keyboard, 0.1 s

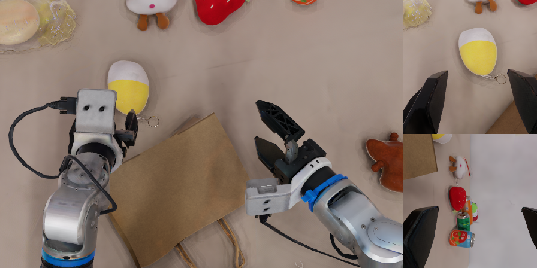R 79 648 248, -59 23 78, -6 -97 24, 79. L -133 701 289, 4 58 82, 100 3 -7, 55. Camera 817, 0 94 35, 100 0 0

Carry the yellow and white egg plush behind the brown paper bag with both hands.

L> a7 r8 s11 i2 e1 j2
